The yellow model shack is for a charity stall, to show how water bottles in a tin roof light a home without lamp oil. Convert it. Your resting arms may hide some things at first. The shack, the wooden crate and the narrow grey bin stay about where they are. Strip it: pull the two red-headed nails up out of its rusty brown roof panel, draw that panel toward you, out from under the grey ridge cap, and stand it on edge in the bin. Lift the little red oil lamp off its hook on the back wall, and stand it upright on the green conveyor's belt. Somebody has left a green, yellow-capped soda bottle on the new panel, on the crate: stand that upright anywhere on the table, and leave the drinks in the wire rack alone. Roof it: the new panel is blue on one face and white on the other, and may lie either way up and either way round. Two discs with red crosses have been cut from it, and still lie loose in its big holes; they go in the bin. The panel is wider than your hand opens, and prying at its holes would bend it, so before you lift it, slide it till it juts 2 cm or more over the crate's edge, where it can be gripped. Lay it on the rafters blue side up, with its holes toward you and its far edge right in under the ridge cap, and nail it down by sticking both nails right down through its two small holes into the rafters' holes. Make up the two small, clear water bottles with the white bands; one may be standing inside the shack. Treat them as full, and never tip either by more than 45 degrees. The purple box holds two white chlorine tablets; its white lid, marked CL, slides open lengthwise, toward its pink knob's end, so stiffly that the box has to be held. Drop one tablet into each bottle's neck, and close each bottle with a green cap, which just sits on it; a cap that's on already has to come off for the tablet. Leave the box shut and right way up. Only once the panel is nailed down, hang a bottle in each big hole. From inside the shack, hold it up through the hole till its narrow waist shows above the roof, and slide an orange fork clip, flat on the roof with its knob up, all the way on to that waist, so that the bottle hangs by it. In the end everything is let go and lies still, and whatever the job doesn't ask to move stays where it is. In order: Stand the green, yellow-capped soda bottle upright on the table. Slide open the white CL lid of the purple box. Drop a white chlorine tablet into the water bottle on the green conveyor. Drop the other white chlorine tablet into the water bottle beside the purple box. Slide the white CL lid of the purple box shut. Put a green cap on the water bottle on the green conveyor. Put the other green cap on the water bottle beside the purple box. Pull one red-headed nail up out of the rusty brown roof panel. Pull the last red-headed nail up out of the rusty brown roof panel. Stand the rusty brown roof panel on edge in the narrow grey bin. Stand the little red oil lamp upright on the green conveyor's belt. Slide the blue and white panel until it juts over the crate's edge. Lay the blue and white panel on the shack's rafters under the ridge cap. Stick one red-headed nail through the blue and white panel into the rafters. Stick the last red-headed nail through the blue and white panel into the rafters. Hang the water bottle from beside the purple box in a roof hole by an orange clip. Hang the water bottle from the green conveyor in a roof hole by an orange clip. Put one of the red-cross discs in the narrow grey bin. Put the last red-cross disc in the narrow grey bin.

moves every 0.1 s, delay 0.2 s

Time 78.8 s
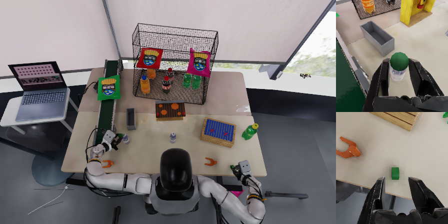C559 R597768318484576564597499525034e583705256 L435750358548546574583503444026e427700290

L504501502
L504500502
L504500502
L504500502
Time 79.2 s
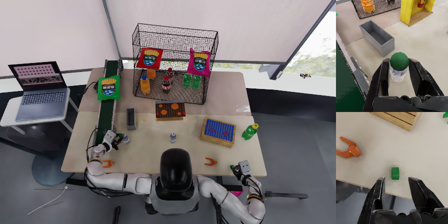C559 R597768318484576564597499525034e583705256 L435750358548546574583504444026e427701290

L503500501
hold
hold
hold
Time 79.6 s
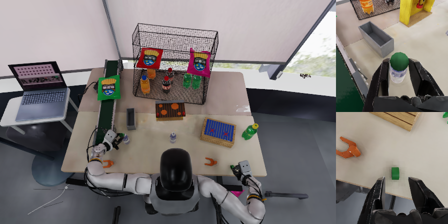C559 R597768318484576564597499525034e583705256 L436750359549546574582504443026e427702290

hold
L502501501
L503501502
L504502503
L504501503499500500490
L504501504498500501490
L503501503497500502490
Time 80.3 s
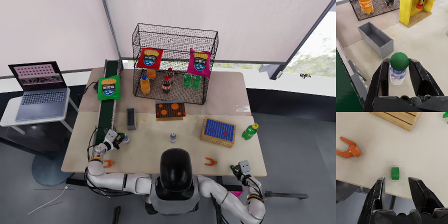C559 R597768318484576564597499525034e583705256 L437751360549546574582504443026e427702291

L502502502496500503490
L501502501494500504490
L500501501492500506490
L499502500490500507490
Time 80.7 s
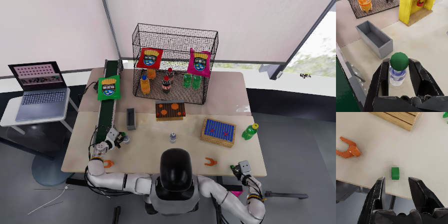C559 R597768318484576564597499525034e583705256 L438751361548550572582503443026e427702291

L499502499490500508490
L499502499490500508490
L498502499490500507490
L498503499490500507490
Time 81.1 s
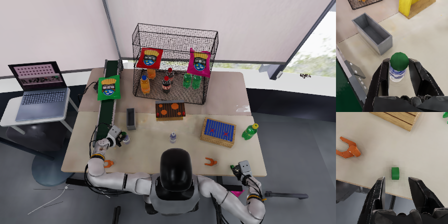C559 R597768318484576564597499525034e583705256 L439752361544561566582503442026e427700292

L499503499491500506490
L499504498491500506490
L500503499492500506490
L500503499492500506490
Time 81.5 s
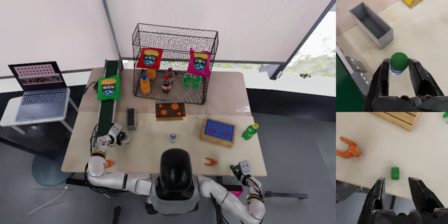C559 R597768318484576564597499525034e583705256 L438752361539571559581503442026e427700293

L500503499493500505490
L500503499493500504490
L500503499494500504490
L499503499495500504490
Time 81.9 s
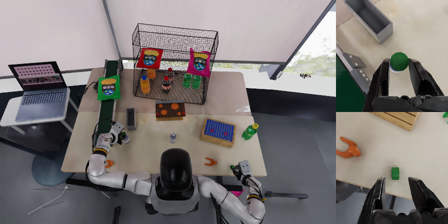C559 R597768318484576564597499525034e583705256 L438754361534578552581503442026e427701294

L499503498496500503490
L500502499
L500502499
L501502499
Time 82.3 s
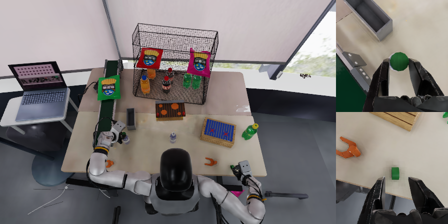C559 R597768318484576564597499525034e583705256 L438754361532582548581503442026e427701296

L500502499
L501502499
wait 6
L500501500500500500517
L499501500500500500517
L500501500500500500513
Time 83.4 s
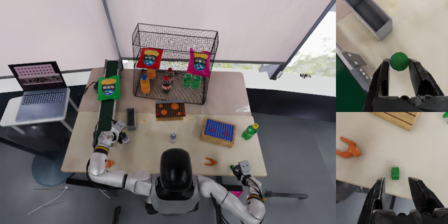C559 R597768318484576564597499525034e583705256 L438754361531582548581503441026e427701296

L499495503
L499494503
L499495503
L499496502
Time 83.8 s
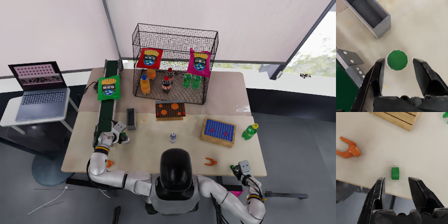C559 R597768318484576564597499525034e583705256 L438756360532583546581502441041e427702296

L499497502
L500498501
hold
hold
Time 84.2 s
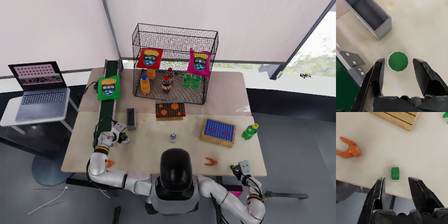C559 R597768318484576564597499525034e583705256 L438755361532582547581503441041e427701296

hold
R500502501 L499498499
R499504502 L499496499
R498509504 L498491497
R498514505 L499487496
R499511503 L500490496
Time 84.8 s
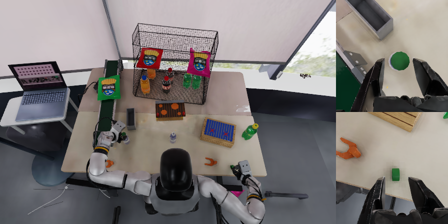C559 R597769318484575564597499525034e583706256 L438753361531582548581504442041e427701296

R499511501 L501492497
R498511502 L500492497
R498511504 L499491497
R498509502 L499494497
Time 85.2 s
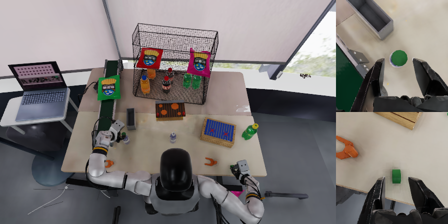C559 R596772320484575564597499525034e584708257 L437749360531582548581504442041e428699294

R499508502 L500496497
R498508502 L501496498
R499508502 L501496498
R499507501 L501498499
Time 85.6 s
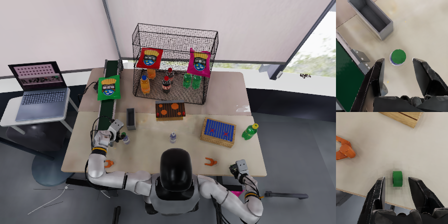C559 R596775321484575564597499525034e585711259 L437747359531582548581504442041e428698294

R499506501
R499504501
R499502500
hold
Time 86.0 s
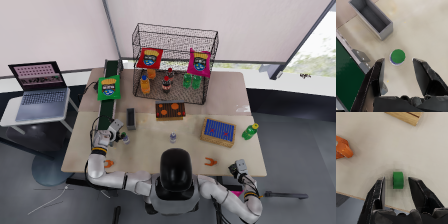C559 R596777322484575564597499525034e585712259 L437746359531582548581504442041e428698293

hold
R499501500499500499466
R499501500499500499466
R499501500499500500480
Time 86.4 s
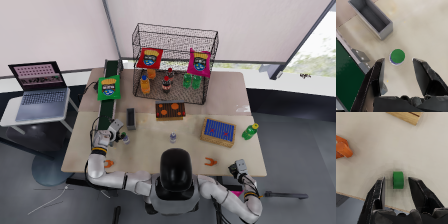C559 R596777322484575564597499525027e585712260 L437746359531582548581503442041e428698293

R499501500500500500487
R499501500500500500487
R499501500500500500487
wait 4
R500499499 L504495499500502500500
R500497499 L509491498499503499500
R501493499 L520484497499507499500
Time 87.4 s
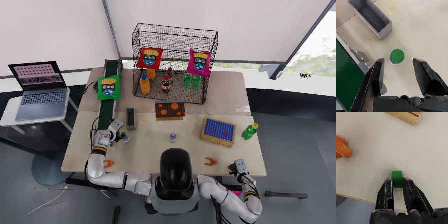C559 R596777322485576564597498525013e585712260 L437746359531582547581503441041e428697293

R501490500 L527479495498510499500
R502489503 L524483495498509499500
R501486507 L527489494497510499500
R500486506503499500490 L532492493497511498500
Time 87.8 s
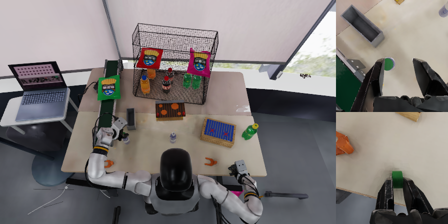C559 R596776320485577562597499525013e585710259 L444740358537582544575501434041e428697294

R499485506503498500490 L536492493498513498500
R496485508506496499490 L536495492498513498500
R492486509508494498490 L538497492497514498500
R490486509509493498490 L540498492497514498500
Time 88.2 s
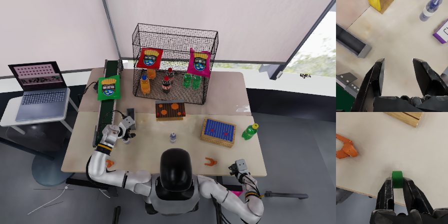C559 R595773321484577562596499526013e585709258 L456736356545582536565498424041e428698297

R488487509510491497490 L540498493497514498500
R485487510512490497490 L539499493497514499500
R484488510512489497490 L538499493498514498500
R481490509512488498490 L538499492498514499500
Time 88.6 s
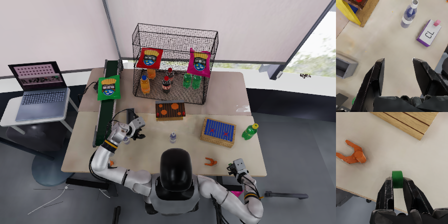C559 R591770323480571567594494534013e584709257 L471735354553581525550494414041e430699304

R481490508512488497490 L539499492497514498500
R482490508512489497490 L540499492497514498500
R482490507511489497490 L538500492496514498500
R481489508512488498490 L538499493497514498500
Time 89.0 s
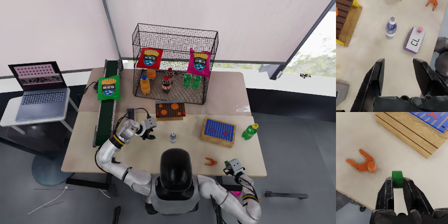C559 R585767325472563573588487545013e583712256 L485734352559580513532491406041e434701312

R481489507512488498490 L538499493497514498500
R481490507512488497490 L537499495497513499500
R480490507512487497490 L538499495497513499500
R483491506511489498490 L530499496498510499500e524504518
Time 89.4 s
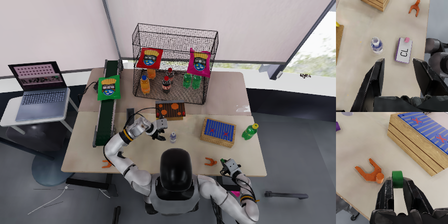C559 R578765328463554576581478554013e582715255 L500733349563578499514487402041e441702321

R481490506512488498490 L522500498499508499500
R477489507514486497490 L518498499500506499500
R473487508516483496490 L511498500500504500500
R473487508516483496490 L505499500
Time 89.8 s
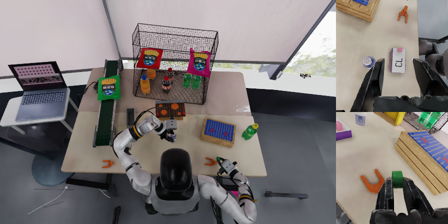C559 R572762330454544577572468562013e582719256 L510733347563577488501484401041e449704328

R473487507516483496490
R473488507515483497490
R473488506515483497490
R473488506516483497490
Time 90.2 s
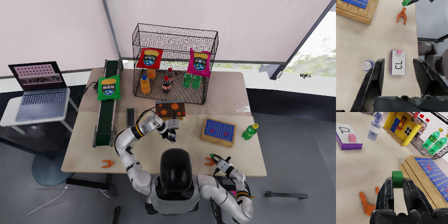C559 R562758333440533573557453568013e582725260 L512733347563577486499483401041e451703329

R472488506516483497490
R472489506516483497490
R473489505515483497490
R473489505515483497490
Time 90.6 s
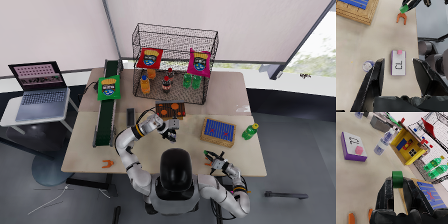C559 R553754336427522565541439567013e582732266 L512733347563577486498484401041e451703329

R473488505515483497490
R473489505516483497490
R473489505516483497490
R473489505516483497490
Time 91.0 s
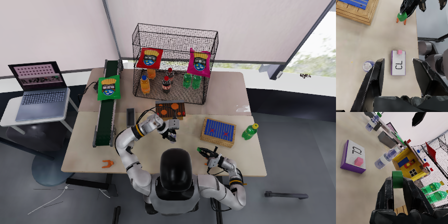C559 R543751339416514552525426562013e581737274 L512733347563577486498484401041e451703329

R473489505515483497490
R474489505515483497490
R474489505515483497490
R474489505516483497490
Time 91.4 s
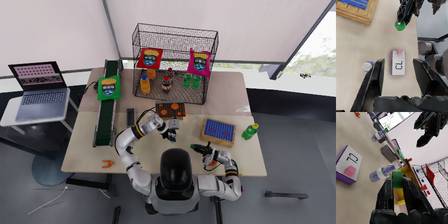C559 R534747342407509536511414550013e579741285 L512733347563577486498484401041e451703329

R475490504515484497490
R479491503513485497490
R483492502511488498490
R486493502509490499490
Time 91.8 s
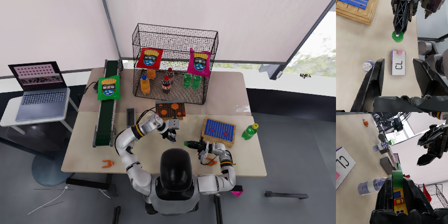C559 R525744344402508519499406535013e576743297 L512733347563577486498484401041e451703329

R488493502508492499490
R490493502507493499490
R491493501507493500490
R492493501506494500490
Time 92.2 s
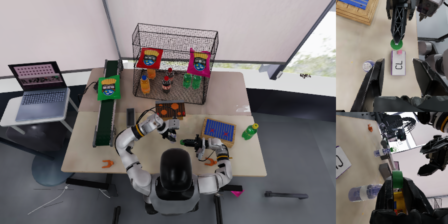C559 R520743345401509510493404526013e573742304 L512733347563577486498484401041e451703329

R492493501506494500490
R492492502507494500490
R494493501506495500490
R497494500504497500490
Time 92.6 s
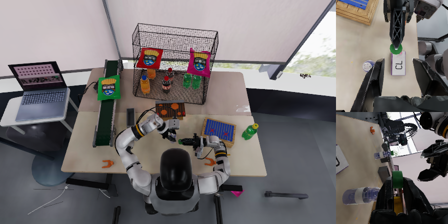C559 R517742346401510504491403521013e571742307 L512733347563577486498484401041e451703329

R499494499
R499493500
R499493500503499501490
R499493500503499501490
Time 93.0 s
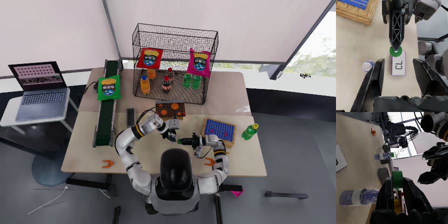C559 R516743346401511502490402519013e570741309 L512733347563577486498484401041e451703329

R499494500
R500495501
R500496501
R500498501
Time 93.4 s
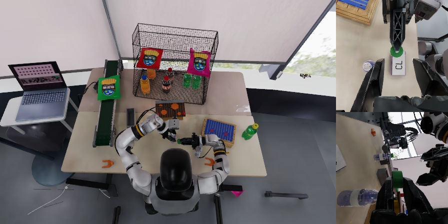C559 R516742346401511501490402517013e570741310 L512733347563577486498484401041e451703329

hold
hold
hold
hold
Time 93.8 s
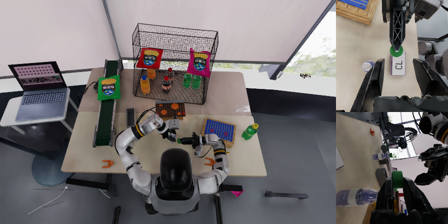C559 R516741346401510501490402516013e570741310 L513733347563577486498484401041e451703329

L501502500
L502503500
L505508499500499499500
L508512499
L510513497
L509511496499500498500
L507509496
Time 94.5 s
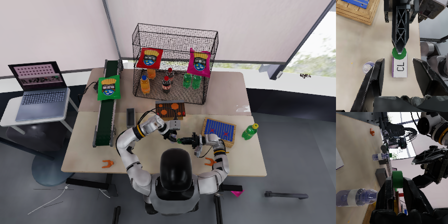C559 R516741346401510501490402516013e570741310 L514736348563577487499484401041e452705329

L506507497
L506506497
L506506497
L505506497
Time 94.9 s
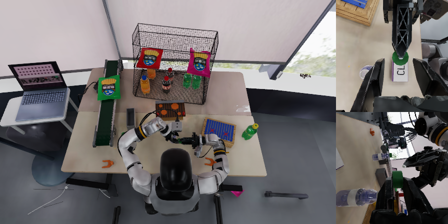C559 R516741346401510501490402516013e570741310 L517739347564576487500484401041e453708330

L505505497
L504505497499500499500
L503503497
L501502497
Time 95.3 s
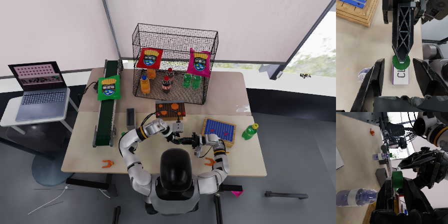C559 R516741346401510501490402516013e570741310 L518741347564576487499484401041e454710330

L501500497
L501500497
L501499498499501499460
L501499498499501499460
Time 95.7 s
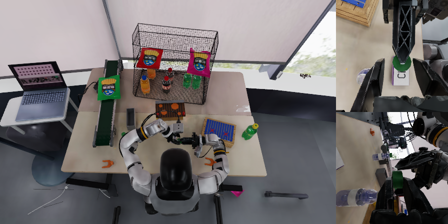C559 R516741346401510501490402516013e570741310 L519742347564576488500484401041e454711331

L501500500500500499473
L501500500500500499474
L500499500500500499474
L500499500500500500474
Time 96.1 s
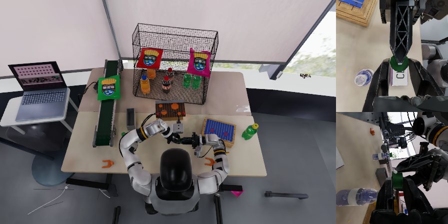C559 R516741346401510502490402517013e570741310 L519742346564575486499483401026e454711331

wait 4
R500499500500500501515
R500499500500500501515
R500500500499500500512
hold
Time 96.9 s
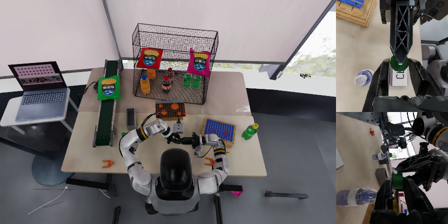C559 R516741346400510501491402516020e570741310 L519742346565575486499483401026e454711330

hold
hold
hold
hold
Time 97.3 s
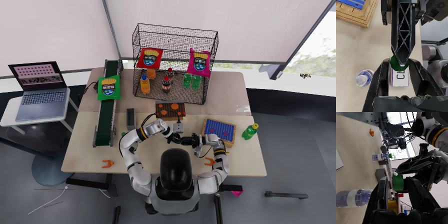C559 R516741346400510501491402516027e570741310 L519742346565575487499483401026e454711330

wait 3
R503500500500502500500 L497502503501499498490
R506499500500504500500 L493502505502499496490
R512498500501509501500 L484503512504497491490
R517497502501513501500 L478503518507496487490
